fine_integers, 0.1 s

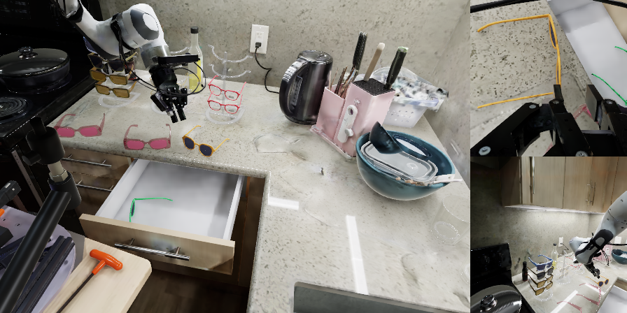R 573 -195 98, -34 -50 -80, -93 32 20, 30. Camera -165 -603 613, 75 22 -63, 32 -95 5
57254,-19479,9766,15244,-19992,2623,3031

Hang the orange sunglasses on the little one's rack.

57925,-19559,9262,15368,-20128,2707,3042
